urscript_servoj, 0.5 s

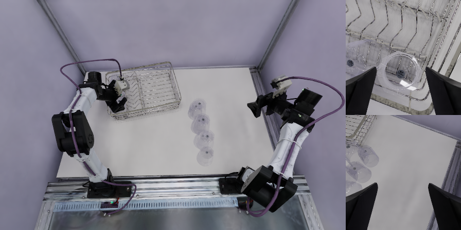R joints -37 63 62 -37 -56 -34, 298 -365 279, 85 40 -34, 43 -90 0, 90. L joints 6 107 82 -41 32 62, 431 284 116, 41 -50 -77, -86 -49 -14, 85. Camera -156 -6 947, 51 1 -86, -3 -100 -2
servoj([-0.6461, 1.1078, 1.0749, -0.6469, -0.9807, -0.5938]) # right
rq_move(1) # right
servoj([0.1005, 1.8595, 1.4373, -0.7187, 0.5580, 1.0846]) # left
rq_move(15) # left

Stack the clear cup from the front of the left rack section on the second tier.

rq_move(0) # right
servoj([0.1011, 1.8603, 1.4369, -0.7135, 0.5609, 1.0866]) # left
rq_move(130) # left
